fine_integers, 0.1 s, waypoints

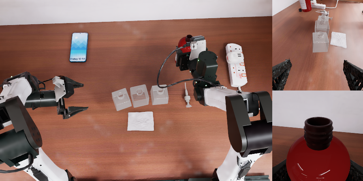R 512 -181 134, 94 17 -30, 17 -99 -2, 65. L 324 220 122, 19 -89 -42, -98 -21 1, 86. Camera 12 24 899, 39 0 -92, -3 -100 -1
51215,-18063,13377,-24360,-1885,-17845,6487,32356,21965,12227,17077,-13677,10835,8648

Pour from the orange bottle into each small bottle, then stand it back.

51960,-19166,10267,-24384,-1526,-18329,5386,32310,21921,12235,17101,-13531,10903,8674
